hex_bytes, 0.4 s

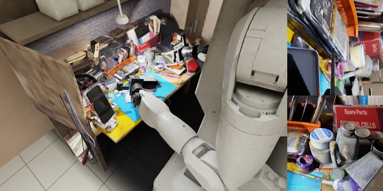R 159 586 886, -70 37 61, 66 1 75, 89. L -57 691 754, -20 27 94, 16 -94 30, 4. Camera 770, 0 74 68, 100 0 0

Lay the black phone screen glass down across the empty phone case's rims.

80080080080080080003580479182D84F7E674EFFF
